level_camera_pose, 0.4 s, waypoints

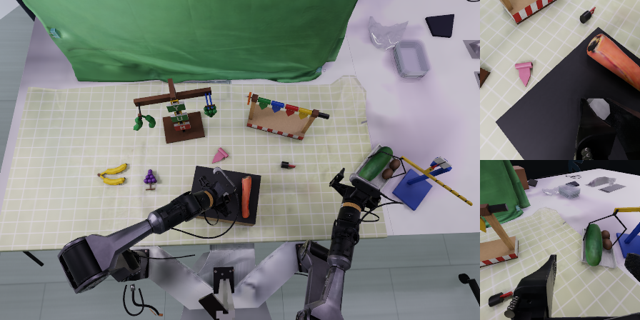R 426 866 217, 45 47 76, 86 0 -51, 99. L 3 926 180, 42 85 32, 60 0 -80, 24. Camera 1045, 5 95 30, 100 -6 0
R606717304545547576586500449099 L501731295542585532560500420024

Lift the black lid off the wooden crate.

R611722310544551574585504447099 L508726294541586531560500420014
